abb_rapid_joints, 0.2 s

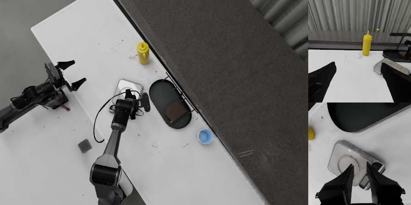R joints 45 117 -93 -1 55 71, 327 32 101, 21 17 -96, -38 -89 -24, 29. L joints 0 -1 3 -5 13 -1, 186 297 175, 98 1 -17, 1 -100 0, 100. Camera 316 -169 1096, 10 14 -98, 83 -55 0
T_ROB_R: MoveAbsJ [44.9,117.4,-93.0,-0.8,54.6,70.5], vmax, fine, tool0;
T_ROB_R: g_MoveTo 29.2;
T_ROB_L: MoveAbsJ [0.1,-1.4,3.2,-4.8,13.5,-1.5], vmax, fine, tool0;
T_ROB_L: g_MoveTo 99.8;

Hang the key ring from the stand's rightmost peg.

T_ROB_R: MoveAbsJ [46.1,120.1,-96.4,1.6,58.1,72.5], vmax, fine, tool0;
T_ROB_R: g_MoveTo 28.7;
